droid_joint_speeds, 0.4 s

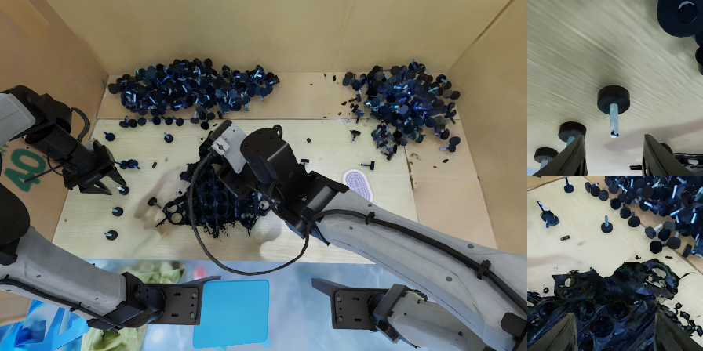R joints 47 90 49 10 -6 -3, 294 91 142, 50 69 -53, 81 -59 0, 49. L joints 28 114 79 -72 3 -9, 261 378 43, -24 -19 -95, 62 -79 1, 37. Camera 91 1 607, 34 2 -94, 2 -100 -1

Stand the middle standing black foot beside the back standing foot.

[0.00, 0.00, 0.00, 0.00, 0.00, 0.00, 0.50, -0.08, -0.81, -0.23, -0.02, -0.09, -0.09, 0.62]
